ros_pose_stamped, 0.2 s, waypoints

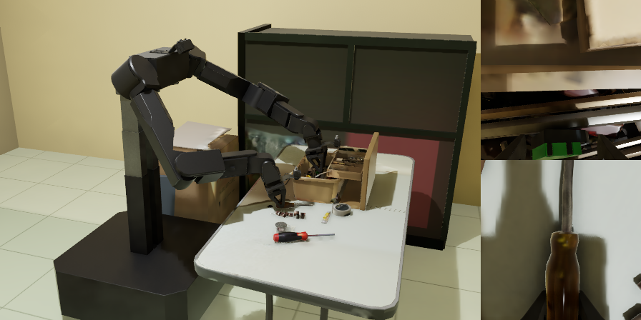R 492 -59 19, 30 15 -94, 43 -90 -1, 20. L 581 212 76, 31 0 -95, 0 -100 0, 49. Camera 936 -1734 818, -32 88 -34, 94 34 0
right_pose: {position: {x: 0.4915, y: -0.0593, z: 0.0195}, orientation: {x: -0.962, y: -0.214, z: -0.164, w: 0.040}}
right_gripper: {position: 0.0204}
left_pose: {position: {x: 0.5812, y: 0.2120, z: 0.0762}, orientation: {x: -0.988, y: 0.003, z: -0.156, w: 0.001}}
left_gripper: {position: 0.0489}

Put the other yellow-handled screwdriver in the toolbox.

right_pose: {position: {x: 0.4910, y: -0.0618, z: 0.0400}, orientation: {x: -0.962, y: -0.214, z: -0.163, w: 0.036}}
right_gripper: {position: 0.0140}
left_pose: {position: {x: 0.5797, y: 0.2115, z: 0.1053}, orientation: {x: -0.988, y: 0.002, z: -0.154, w: 0.000}}
left_gripper: {position: 0.0492}
